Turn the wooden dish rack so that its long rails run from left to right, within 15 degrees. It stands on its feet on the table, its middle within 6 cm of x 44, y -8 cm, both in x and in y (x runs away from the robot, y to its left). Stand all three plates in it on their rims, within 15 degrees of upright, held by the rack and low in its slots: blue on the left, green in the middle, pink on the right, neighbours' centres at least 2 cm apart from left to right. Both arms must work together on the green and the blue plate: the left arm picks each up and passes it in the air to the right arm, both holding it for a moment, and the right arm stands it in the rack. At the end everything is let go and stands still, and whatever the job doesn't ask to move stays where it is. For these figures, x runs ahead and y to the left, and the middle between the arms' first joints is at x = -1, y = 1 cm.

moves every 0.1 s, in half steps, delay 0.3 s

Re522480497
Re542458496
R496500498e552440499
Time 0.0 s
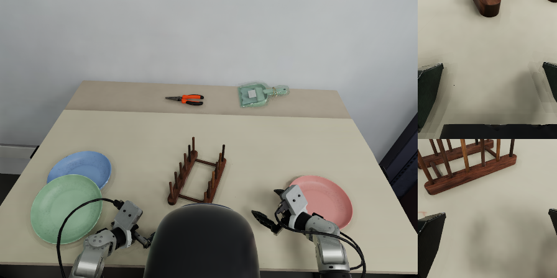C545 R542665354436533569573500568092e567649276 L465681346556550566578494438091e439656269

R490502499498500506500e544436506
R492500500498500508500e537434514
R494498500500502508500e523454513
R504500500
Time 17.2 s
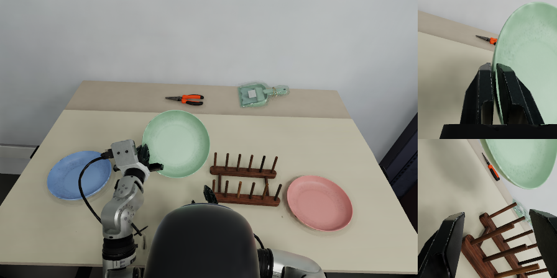C545 R497657354470511595550417525057e551645300 L460637378502512599596471501005e459656296

R486484509518480465500
R487484513518482465500
R483484515518482465500
R478486535516484467500
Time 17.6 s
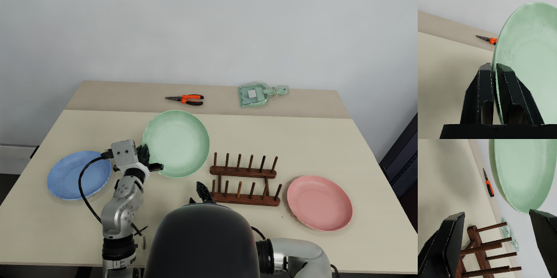C545 R494655355459509591527406521057e552638305 L460637378502512599596471501005e459656296

R474492549515488473500
R480494545511494483500
R486496543506498492500
R490492543
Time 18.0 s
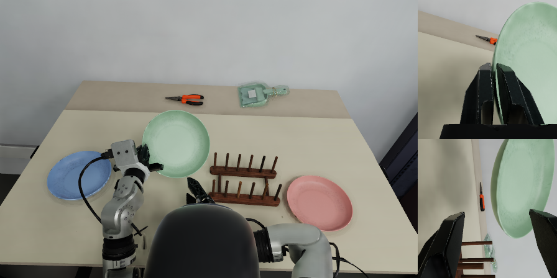C545 R490653356450509586507401515057e550631309 L460637378502512599596471501005e459656296

R490490543
R494490538504506502500
R496488534504506502500
R498484532504504504500
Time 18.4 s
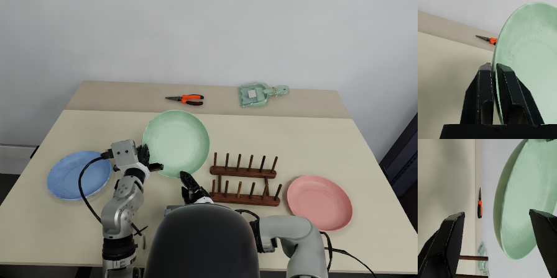C545 R485654363446512584497401512057e546628312 L460637378502512599596471501005e459656296

R500482532504504504500
R498482530504504504500
R498482530504506502500
R499482526504504504500
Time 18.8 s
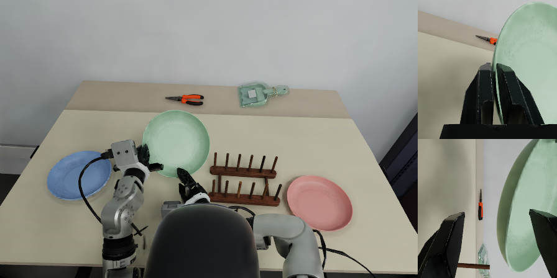C545 R483655366446512583497401512057e543629312 L460637378502512599596471501005e459656296

R505482520504504504500
R507482518504504504500
R507482516504506502500
R507482516504506502500
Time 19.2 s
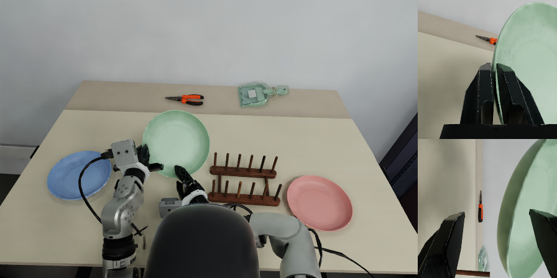C545 R481656368446512583497401512057e541629312 L460637378502512599596471501005e459656296

R507482514504506502500
R507486512
R504490508
R502494504
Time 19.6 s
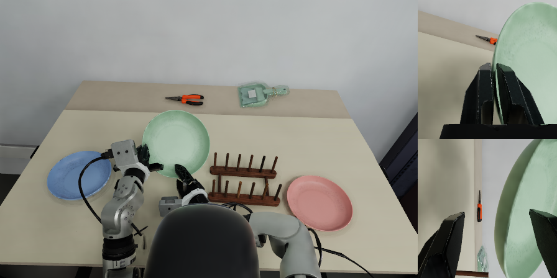C545 R482655369447511584498401512057e541629312 L460637378502512599596471501005e459656296

hold
hold
hold
Re509528490
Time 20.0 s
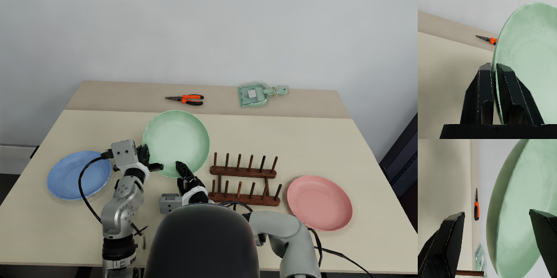C545 R482653370448510585499401511057e541629313 L460637378502512599596471501005e459656296

Re513554475
Re512570465
R496488502e502570460
R500492502e496570454
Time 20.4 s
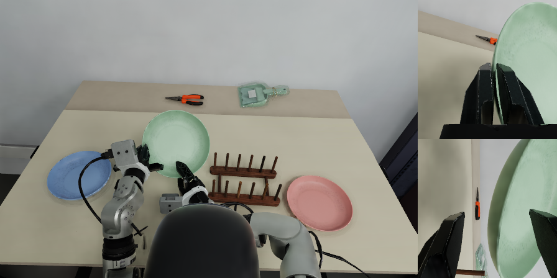C545 R483654370448511585498401512057e541631311 L460637378502512599596471501005e459656296

R510504503
R516508505
R514514501496504498500
R510520498494502498500
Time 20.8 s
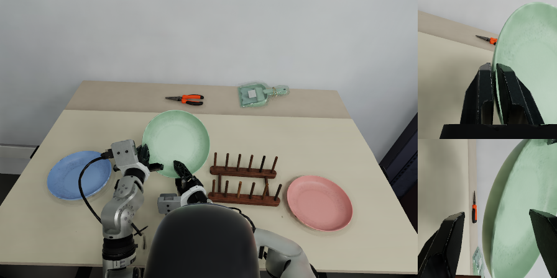C545 R481652370446508584499400509057e542641306 L460637378502512599596471501005e459656296

R504512498
R500504498
hold
hold
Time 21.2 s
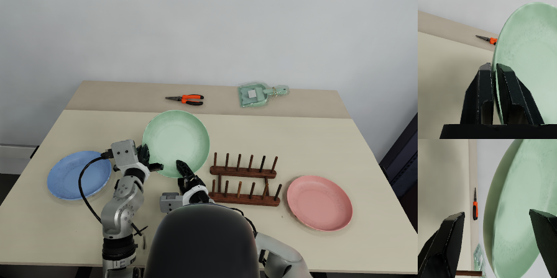C545 R482653370448509585499401510057e542643304 L460637378502512599596471501005e459656296

hold
hold
R500502500500500500460
R500502500500500500460
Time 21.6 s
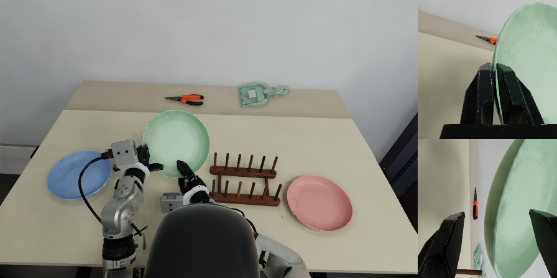C545 R483653370448509585498401510057e542644304 L460637378502512599596471501005e459656296

R500500500500500500460
R500500500500500500477
R498494500502500502492 L498506498
R496494498502500502493 L498506498
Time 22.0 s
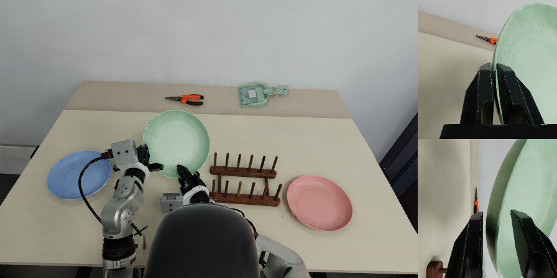C545 R483654370448510585498401511016e542644304 L460637378502511599596471501005e459656296

R498496498502500502493 L498504500
R498496498 L498506500
R498496498 L500506500
R498496498 L500504500
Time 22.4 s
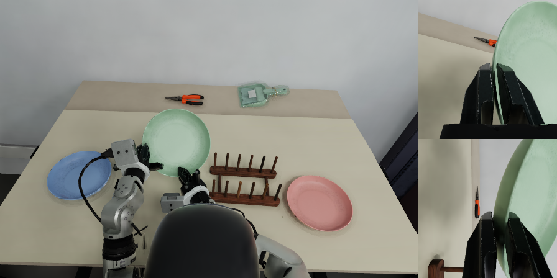C545 R483654371449510585498401511008e542644304 L461636378503510599596470500005e459656296

R498496498 L498504500
R498498498 L500504500
R496498498 L500504500
R496496498 L500504500
R498498500
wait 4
L498502500498500500521
L498502500498500500521
L502498500500502500515
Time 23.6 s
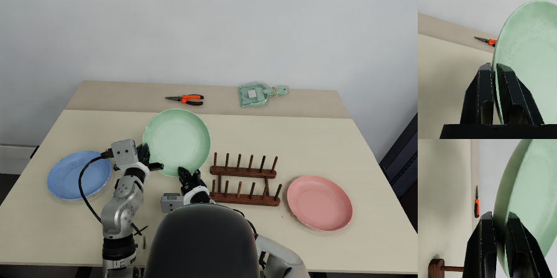C545 R483654371449510585498401511008e542644303 L461636378503511599596470500005e459656296

R510508505496504496494 L500488500
R510506505496504496494 L500488500
R506504504 L500488500
L500490500
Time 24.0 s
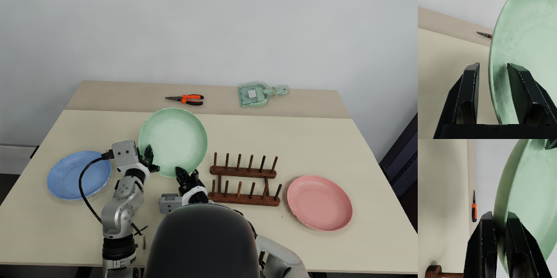C545 R482653370447508584500400509008e542644304 L460639378502514599596471502025e459656296

L497484482
L496476464
L481476447500496498500
L469484439496492496500
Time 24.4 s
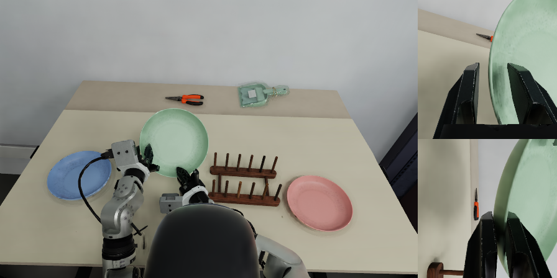C545 R482653370448510585499401510008e542644304 L460638378502513599596471502025e459656296

R514492497495498512494 L450504454492484492500
R530486494487498523494 L436522471487480489500
R540478490480496535494 L425538484485476487500
R537472488478492539494 L425542486487476485500
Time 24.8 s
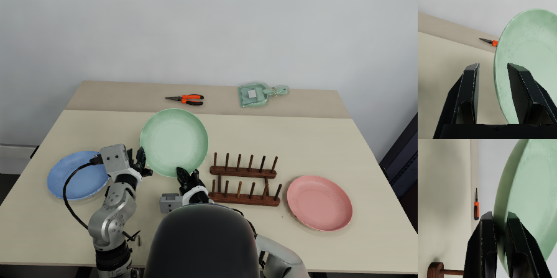C545 R482653370448510585498401511008e542644304 L457633370500511599595470503025e458657295

R539468488476492543494 L425544488487476485500
R537468486476492543494 L425542488485476485500
R539468486476492543494 L425540488485476487500
R541466488478492543494 L425540488485476487500
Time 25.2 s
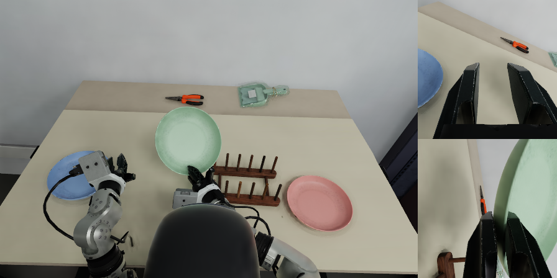C545 R490651370446510584513403520008e549645301 L445635366488516598592464518025e458658294

R543466488478492545494 L431538487487476487500
R543464488478492545494 L433538487487474487500
R543464488478492543494 L435538487487474487500
R544464490478492543494 L437536487487474487500
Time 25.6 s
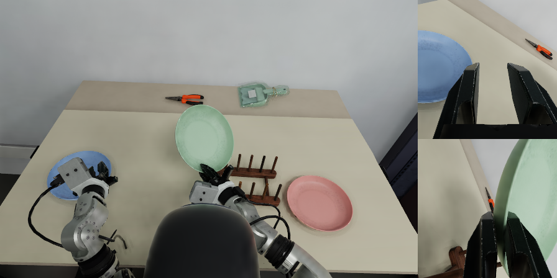C545 R498647368442509581534412534008e556646297 L432642363475525594585459534025e457658293

R545466488478492543494 L441536487487474487500
R545466488476494545494 L445536487487474487500
R547466488478494545494 L447538485487474489500
R548464490478494543494 L451536484485474489500
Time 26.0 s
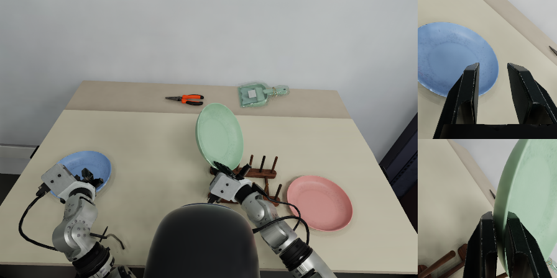C545 R506642367438505578552428546008e561646293 L420647361464533587574454548025e456657294

R550466490478494543494 L453536486485476489500
R549468488478494543494 L455534486487476489500
R551476487476494543494 L457536486487476489500
R552476489478494543494 L459534484487474487500
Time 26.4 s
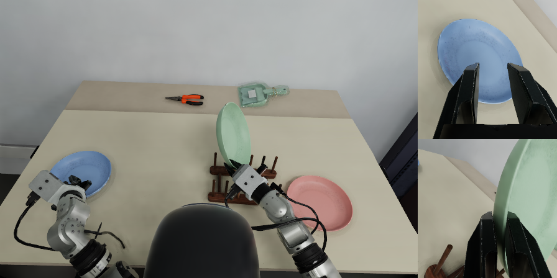C545 R514638366436501577566450556008e564646289 L411653358453541578562452562025e456656296

R552480489478494543494 L459534486487474487500
R556484491476494543494 L461534484485476489500
R556488489476494541494 L461536486485476489500
R556490489476494541494 L461534486485476489500
